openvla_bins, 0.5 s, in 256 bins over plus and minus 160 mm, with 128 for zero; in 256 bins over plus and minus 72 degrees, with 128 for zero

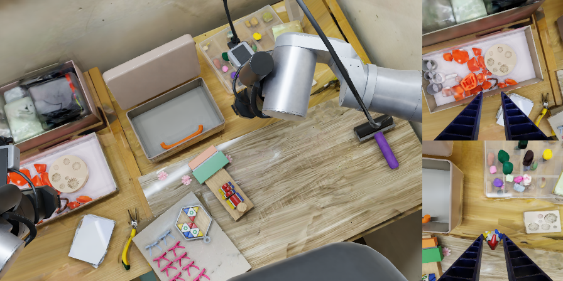R 94 -83 929, -14 0 99, 84 -54 11, 32. L -329 107 842, -6 -12 99, 99 -15 4, 30. Camera 957, 0 -22 -97

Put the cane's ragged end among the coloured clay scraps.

157 46 151 143 120 136 65 128 128 128 128 128 128 73
